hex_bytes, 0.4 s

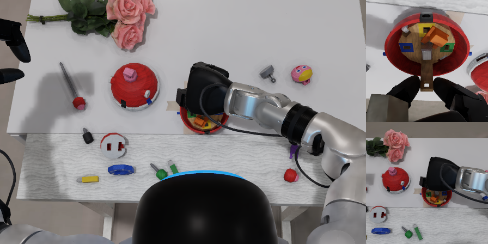R -5 769 353, -3 86 52, -100 1 -7, 16, tips -8 66 125, -12 90 123, -48 36 55. L -276 537 297, 61 79 -3, 36 -24 90, 13, tips 16 75 122, 16 94 127, 51 47 52. Camera 845, -6 93 35, 100 6 0

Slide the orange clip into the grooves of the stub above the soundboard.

8027E37FE8867F78DCFFF800800800800800800800800800800800800800800800D77800800800800800800800800800
